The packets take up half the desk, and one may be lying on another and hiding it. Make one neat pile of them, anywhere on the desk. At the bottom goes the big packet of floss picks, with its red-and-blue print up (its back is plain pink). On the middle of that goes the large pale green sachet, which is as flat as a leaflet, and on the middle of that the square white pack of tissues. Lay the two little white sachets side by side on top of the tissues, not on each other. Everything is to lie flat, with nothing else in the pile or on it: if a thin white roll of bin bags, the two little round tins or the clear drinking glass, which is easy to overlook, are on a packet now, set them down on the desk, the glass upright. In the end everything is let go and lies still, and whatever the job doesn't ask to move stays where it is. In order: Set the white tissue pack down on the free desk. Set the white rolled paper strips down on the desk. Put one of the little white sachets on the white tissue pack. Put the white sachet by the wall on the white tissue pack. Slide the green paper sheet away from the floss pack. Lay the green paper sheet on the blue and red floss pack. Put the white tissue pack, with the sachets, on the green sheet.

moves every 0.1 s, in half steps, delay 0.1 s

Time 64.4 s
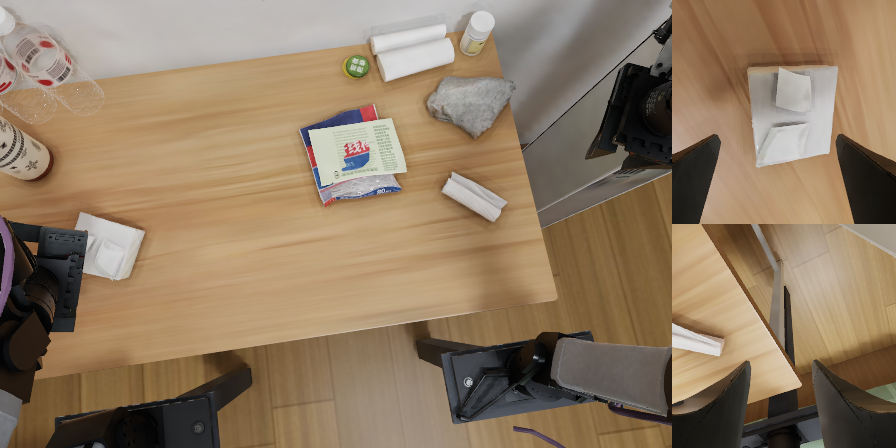C578 R589643305507597524596500472046 L407659270456579542522464591086

L505500511499502492500
L501498508
L497498508
L497494508
L497494506
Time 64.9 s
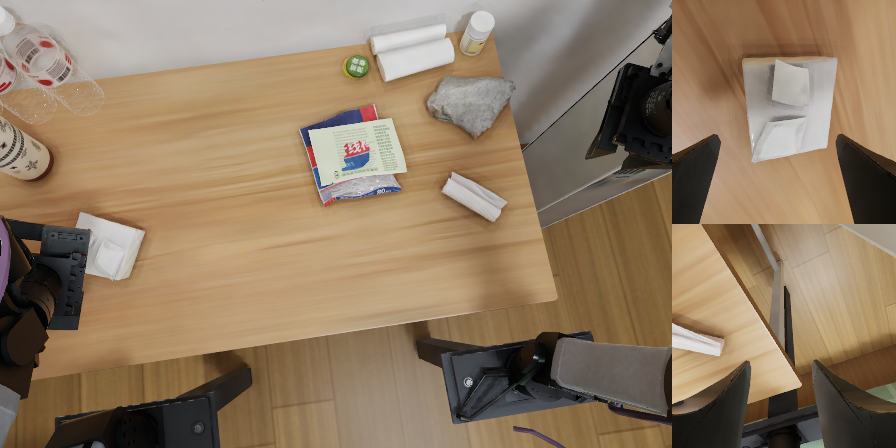C578 R589643305507597524596500472046 L408659271460581542521463591086

L500496504
hold
hold
hold
hold
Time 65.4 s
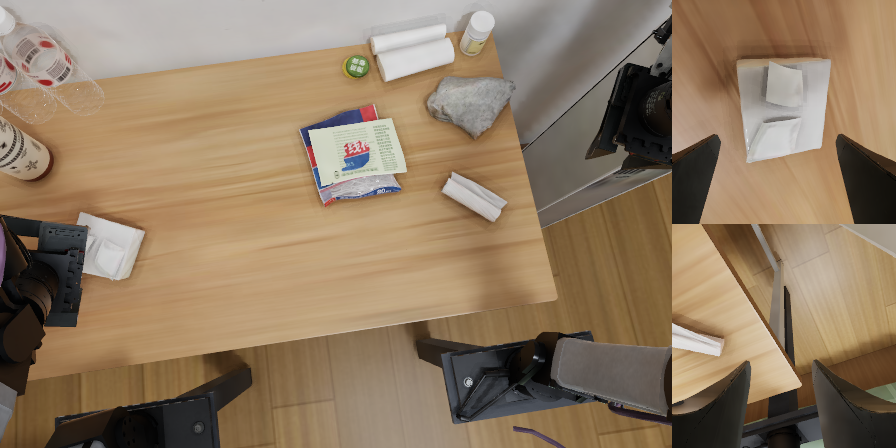C578 R589643305507597524596500472046 L408659272461582542521463590086

L498510500
L498518504500502502500
L500530504
L500544496
L504556484492502499500
L506560479490502499500
L506546481492502499500
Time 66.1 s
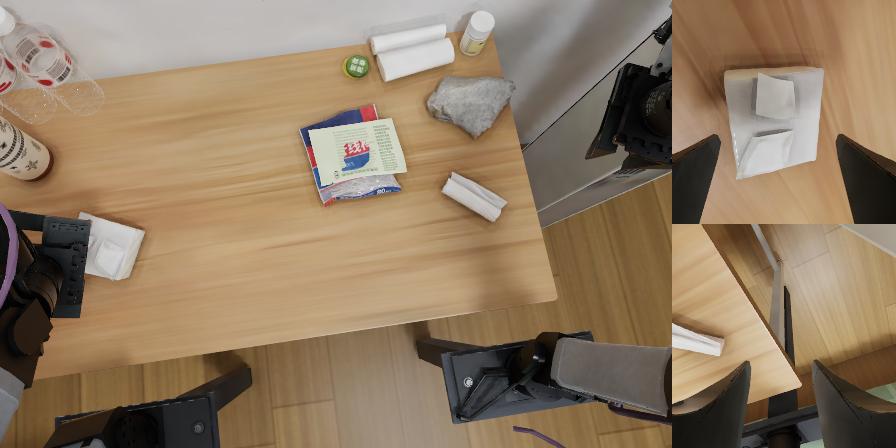C578 R589643305507597524596500472046 L407663275460580545522461589086

L506534481492502499500
L506526483494502499500
L506524483
L507524489494502499500
L508524497494502499500
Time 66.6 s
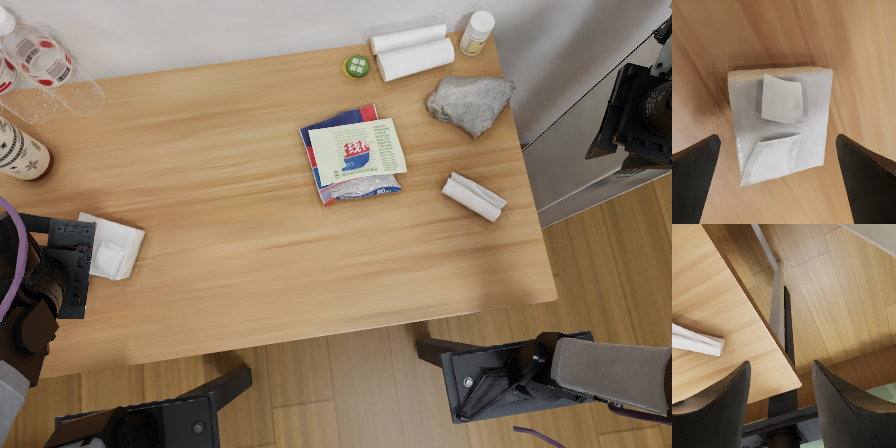C578 R589643305507597524596500472046 L407665274460580544522462590086

L509518507
L510512515
L510504521
L505496527
L497488524506496503500
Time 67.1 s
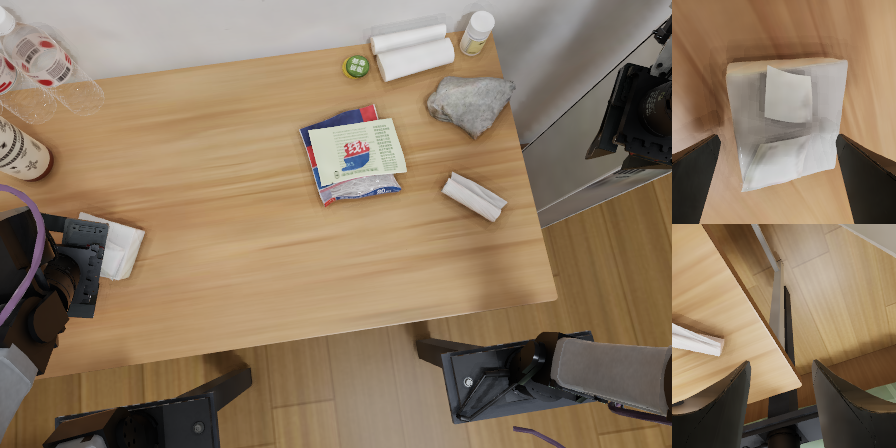C578 R589643305507597524596500472046 L409669275463583541524466591086

L496486520506494503500
L494488513506494503500
L495488511506496503500
L495488511504496504500
L497488510504496504500
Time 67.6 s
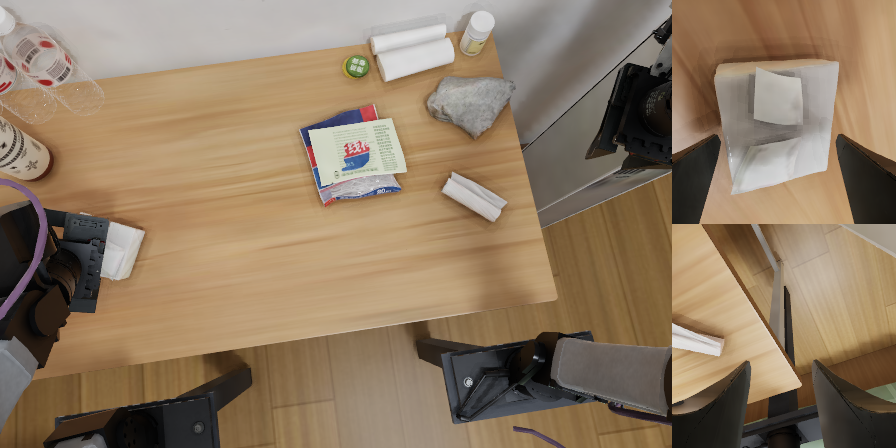C578 R589643305507597524596500472046 L409668276462583542523465591086

L497490510
L498496504
L498498502
hold
hold
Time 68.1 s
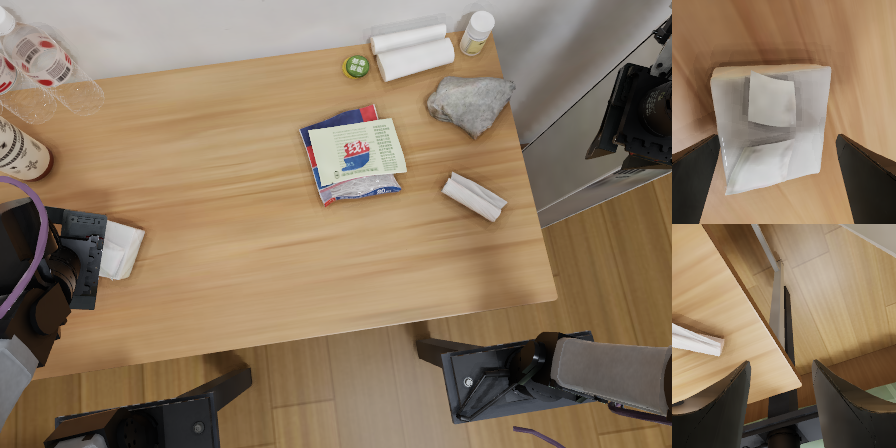C578 R589643305507597524596500472046 L409667277460582542522464591086

hold
L501504508492502501500
L505508513483502504500
L505514513473500507500
L501518508467498508500
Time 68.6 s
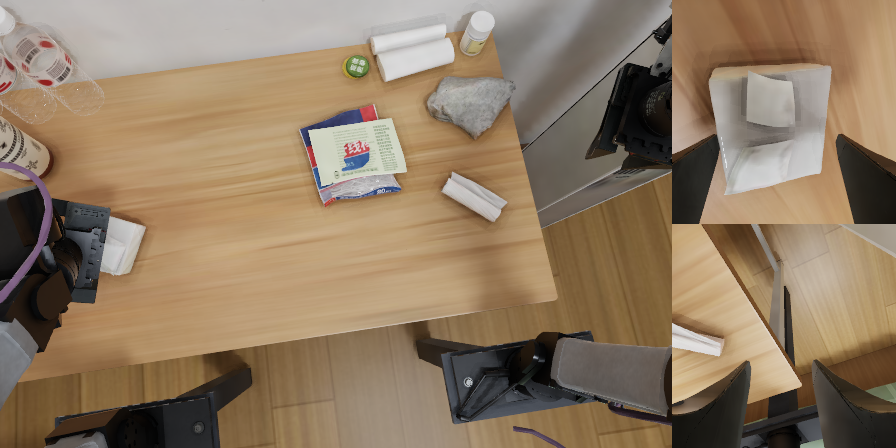C578 R589643305507597524596500472046 L409667280460583538524469592086

L497520506465498510500
L496520504464498512500
L496520500468498513500
L494520497471498511500
L493514495481496508500
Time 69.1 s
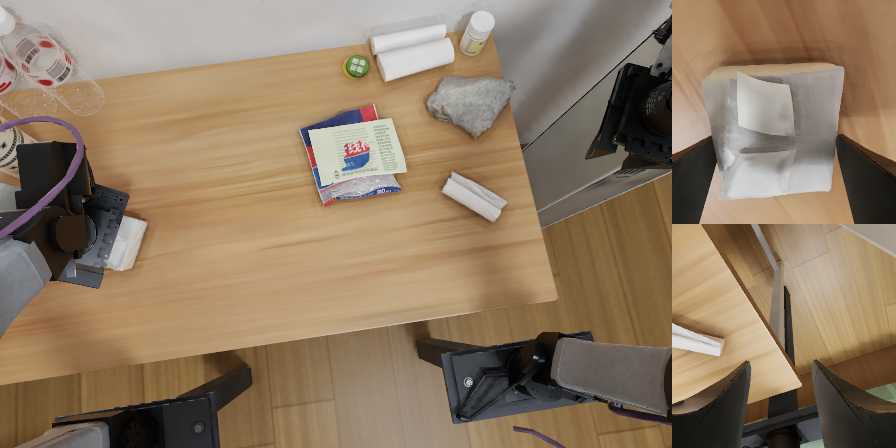C578 R589643305507597524596500472046 L410672281455588515526497597086

L493508495491496505500
L495504491
L497504490
L499504490
L499504490
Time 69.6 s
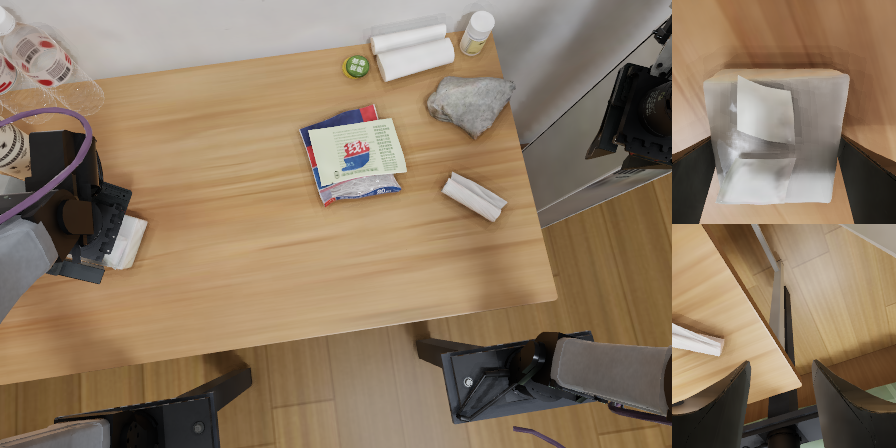C578 R589643305507597524596500472046 L410672282453587513524499597086

L499504490496500502460
L499504492496500502460
L499504492496500500460
L501504494498500500460
L500504496498500500460
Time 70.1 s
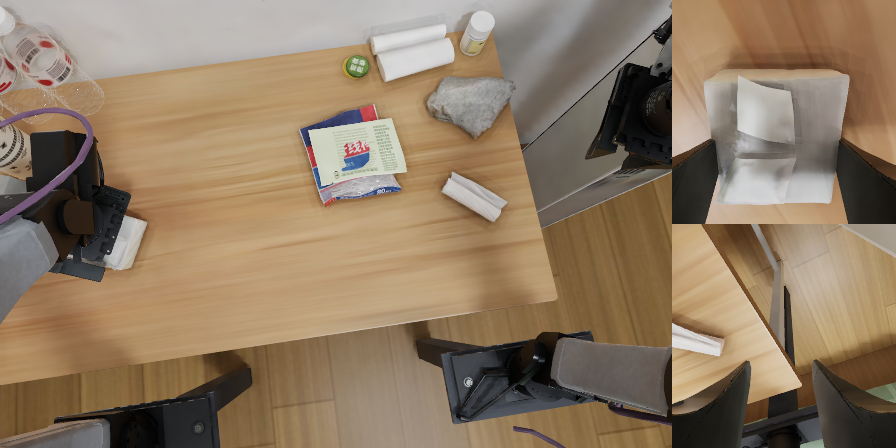C578 R589643305507597524596500472046 L409672282452587512524500597079

L500486496
L500468496
L507444505502504500490
L514422518508506501490
L557420547514520500490
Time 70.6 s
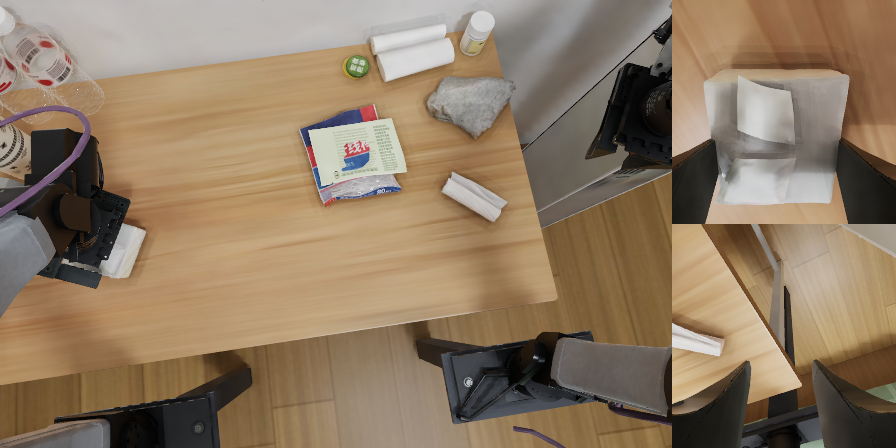C578 R589643305507597524596500472046 L411668278453588506525507597079

L595432563516534500490
L633454569512542497490
L645468567508540497490
L651480568506544499490
L651484568506550499490
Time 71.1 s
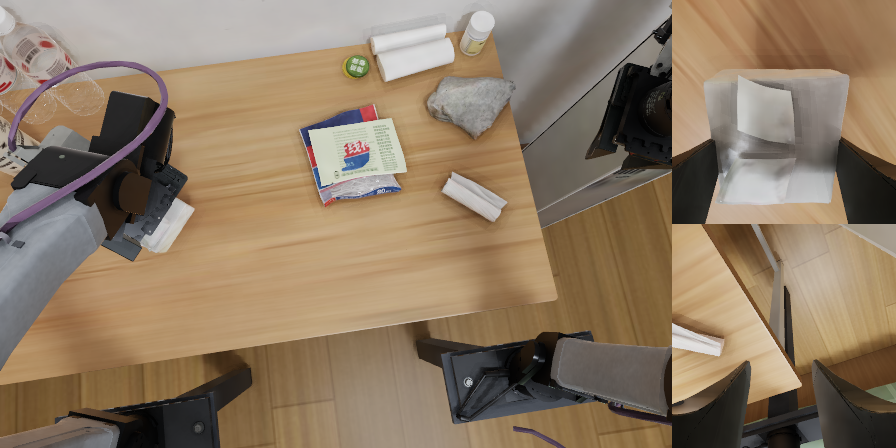C578 R589643305507597524596500472046 L437660291457587524553503584079

L652484566504554498490
L652484564502556498490
L654488562500556498490
L656492560500558498490
L658496558498558498490
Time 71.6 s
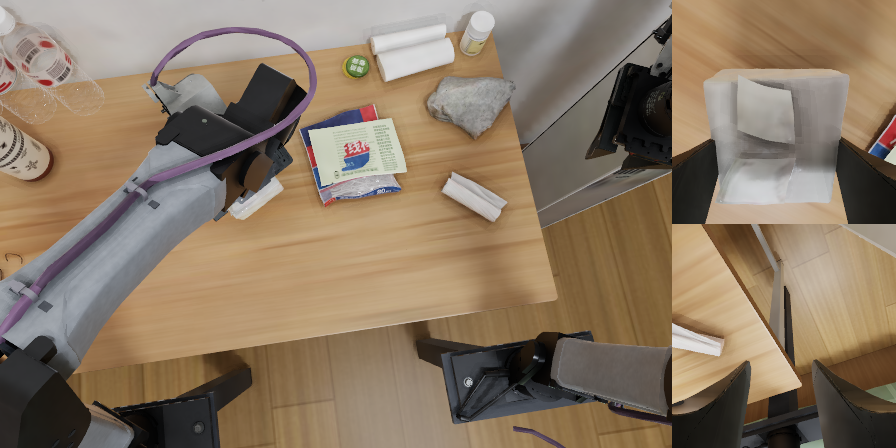C578 R589643305507597524596500472046 L470658304469586540580501560079

L659498556498560498490
L655500554496560498490
L647500551496558500490
L614500539496548498490
L583500528498538498490
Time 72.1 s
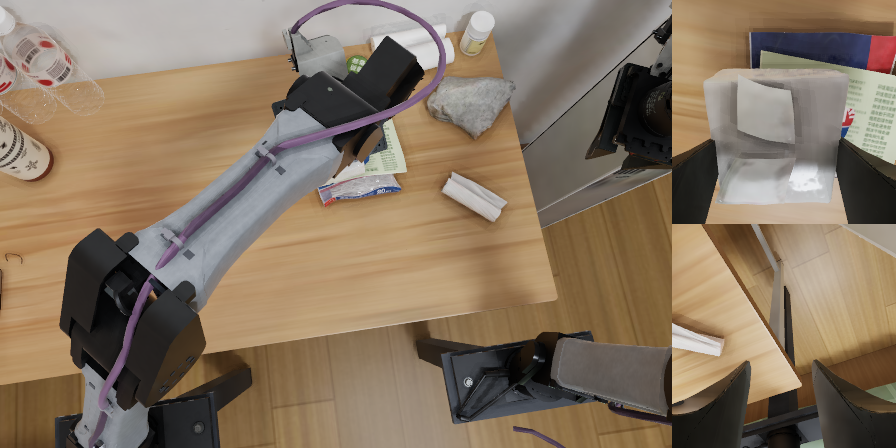C578 R589643305507597524596500472046 L501660316484587547596502528079

L543496513496524498490
L523492509498514498490
L514492504498510496490
L512494503498508496490
L512496501498506496490
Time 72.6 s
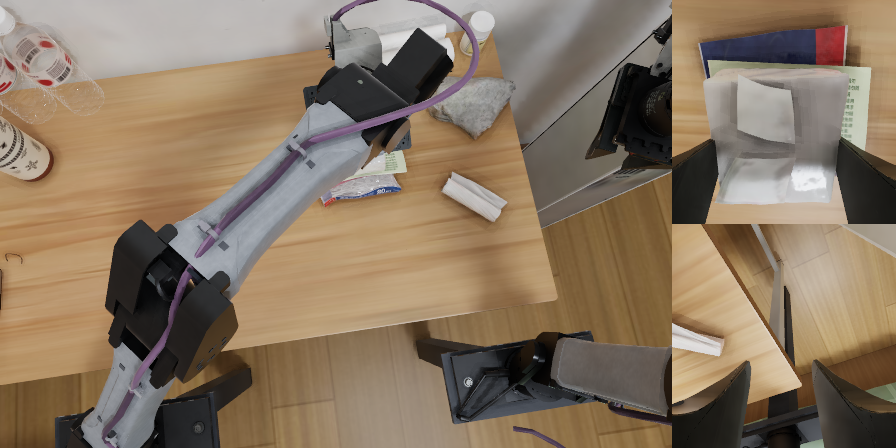C578 R589643305507597524596500472046 L505660318487587548598503521079

L512496501498506496490
L508496501
L506498501
hold
hold
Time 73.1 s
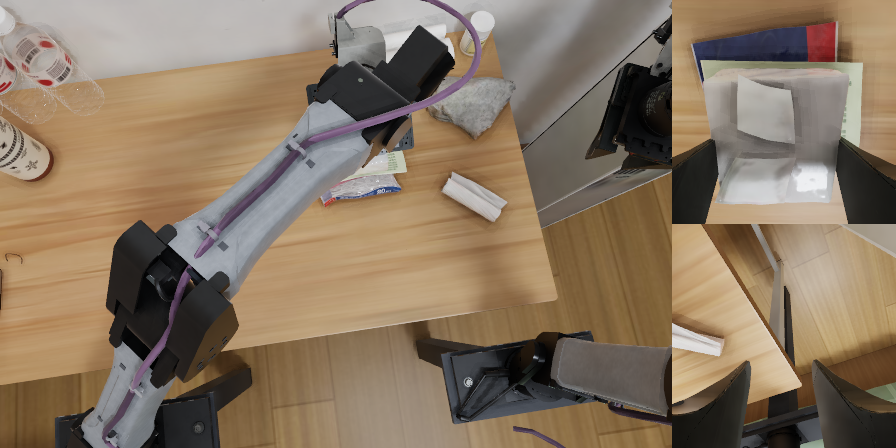C578 R589643305507597524596500472046 L506659318490588547598501518079

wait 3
L498512502
L498522502
L496530500
L491540493
L489542489496498504490
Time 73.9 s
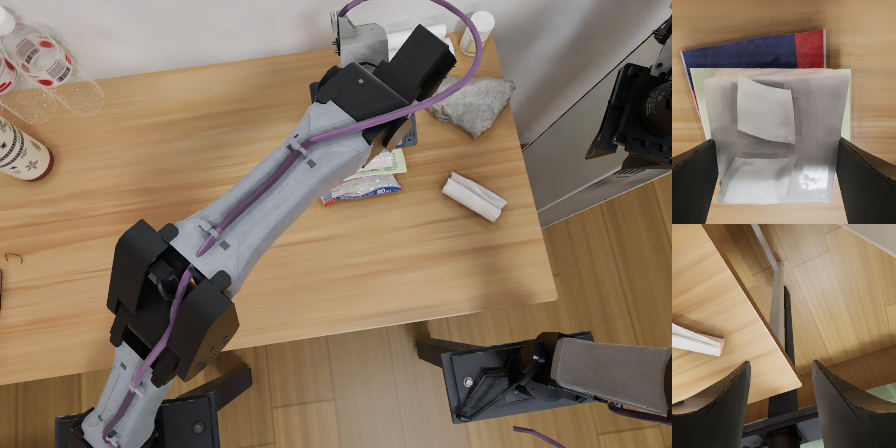C578 R589643305507597524596500472046 L508660319492587549598499517079

L489540491
L487532490496498504490
L489522491496498504490
L491518491
L491518491
